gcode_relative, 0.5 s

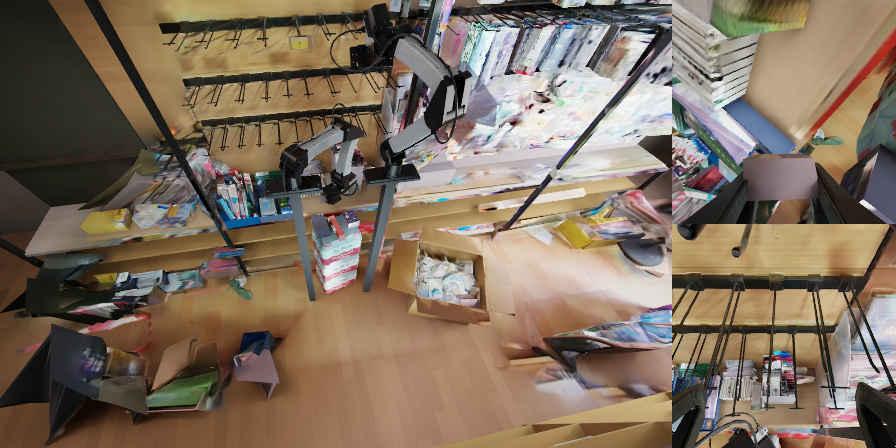R 274 -132 806, 83 -1 -55, 0 -100 2, 98. L 248 42 146, 46 38 -80, -72 -36 -59, 36. Camera -742 163 1234, 59 -11 -80, -18 -98 0

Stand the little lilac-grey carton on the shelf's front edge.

T2 G91 G1 X6.7 Y3.0 Z-7.2 A-15.3 B-13.4 C5.9 S32.2
